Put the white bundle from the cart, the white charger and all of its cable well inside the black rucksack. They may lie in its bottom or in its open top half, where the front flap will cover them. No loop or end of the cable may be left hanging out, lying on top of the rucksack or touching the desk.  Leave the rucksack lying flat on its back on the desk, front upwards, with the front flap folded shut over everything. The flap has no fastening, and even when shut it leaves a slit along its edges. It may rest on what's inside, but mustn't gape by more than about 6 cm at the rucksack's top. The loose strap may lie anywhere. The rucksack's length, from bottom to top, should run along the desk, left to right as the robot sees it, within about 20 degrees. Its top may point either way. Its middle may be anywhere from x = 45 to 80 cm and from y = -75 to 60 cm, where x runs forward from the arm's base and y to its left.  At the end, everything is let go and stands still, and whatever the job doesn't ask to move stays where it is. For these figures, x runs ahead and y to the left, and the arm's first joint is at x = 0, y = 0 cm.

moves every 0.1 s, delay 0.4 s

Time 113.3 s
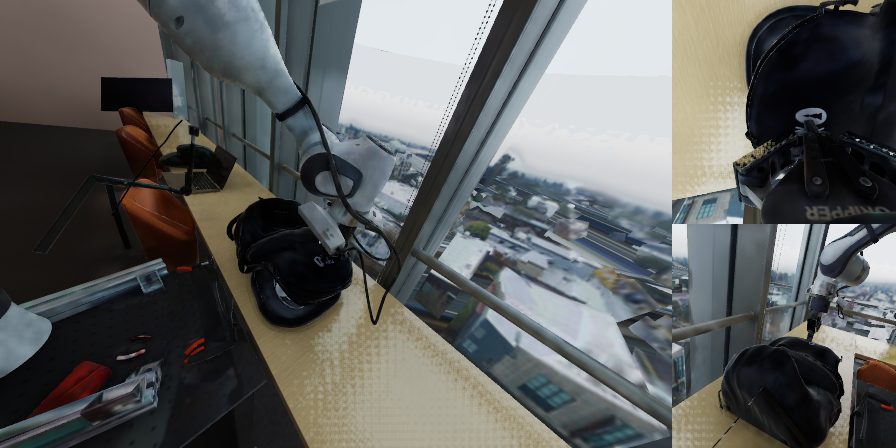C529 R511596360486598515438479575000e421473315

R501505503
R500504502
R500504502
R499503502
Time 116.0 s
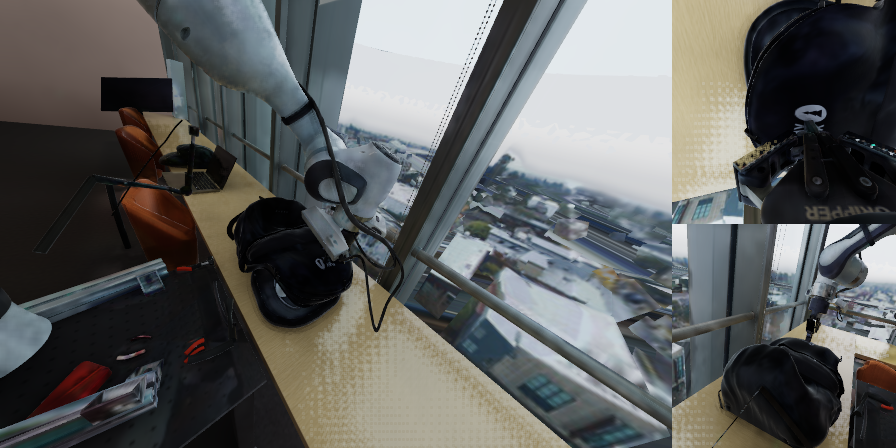C529 R513597360485597519438476575000e423475314

R501516496
R501516496
R501516496
R501516496
R501516496
R504499493
R506481489
R508463483499500500514
R509446477499500500507
R507431469498501500531
R503421462497502499523
R499436467497501498540
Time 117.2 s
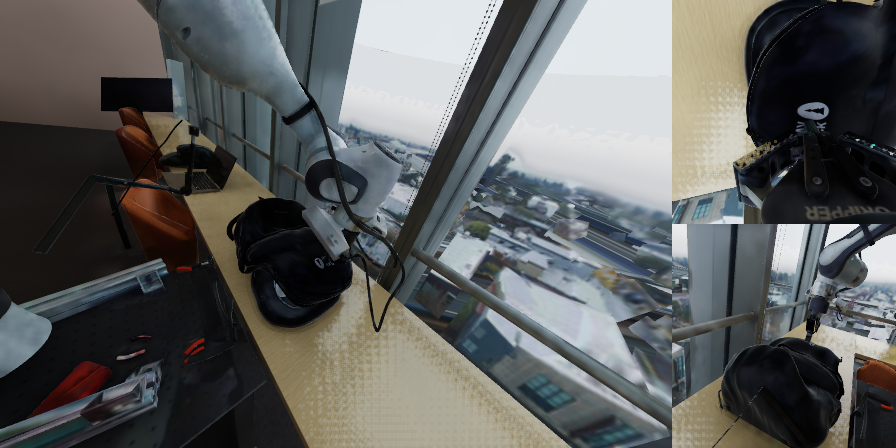C529 R514595360485597519438475575004e423474313

R496435464496502498540
R494435461495503498533
R494429457494503499540
R494422453494504499540
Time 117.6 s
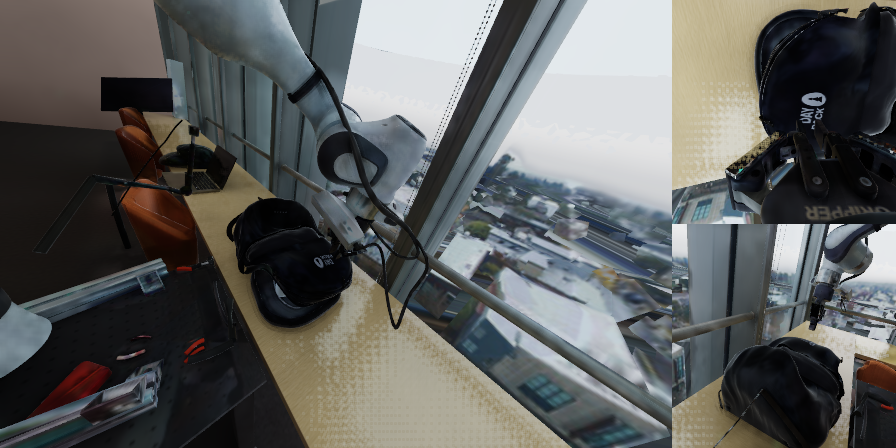C529 R517580354485597521439474575028e420471310

R494439463495504499534
R494458473495504499525
R493478482495504499516
R493489487495503500508
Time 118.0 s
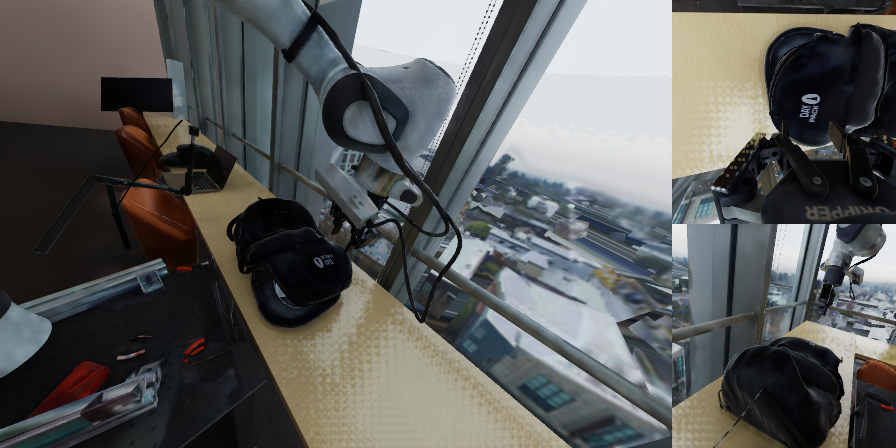C529 R517566347485597520439476576059e415467306

R494491488495503500500
R494491488495503500500
R494491490496502499500
R495491493
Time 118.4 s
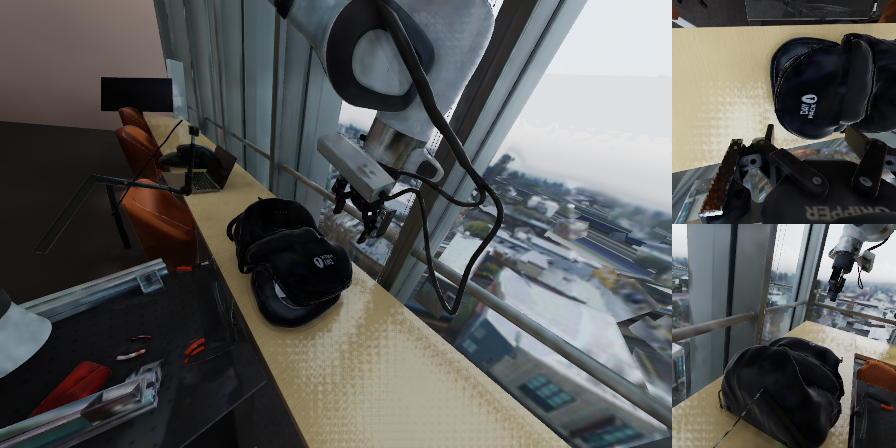C529 R517555342487597520440476576088e411464304

R495493496
R495496498
R496500499
R498502500
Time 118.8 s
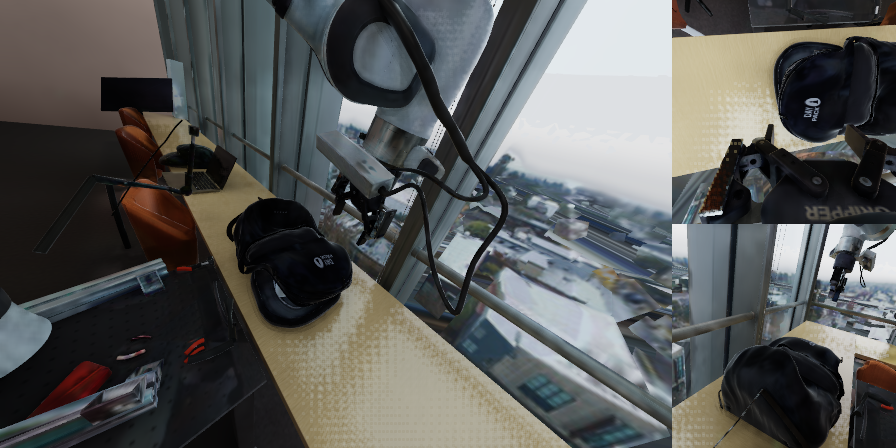C529 R517554340487598516442479579088e411464303

R500503500
R502502500
R503501501
R503500501
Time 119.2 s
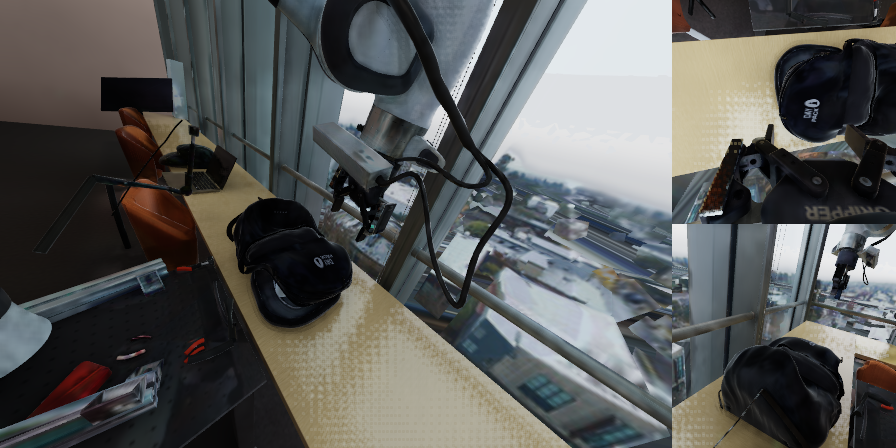C529 R515553339487598515442480579088e409463303

R503500501
R503500501
R504500501
R504500501
R504500501
R503500501
R503500501
R502501501
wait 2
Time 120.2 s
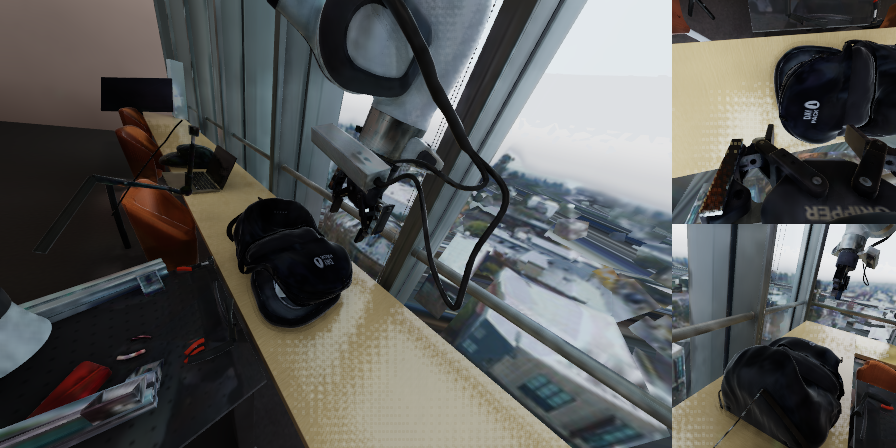C529 R515553339487598515442480579088e409463303

hold
hold
hold
hold
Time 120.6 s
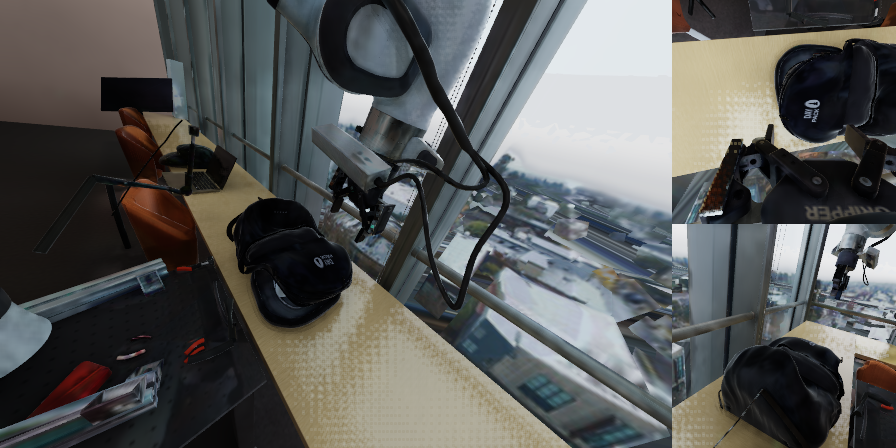C529 R515553339488598515442480579088e409463303

done
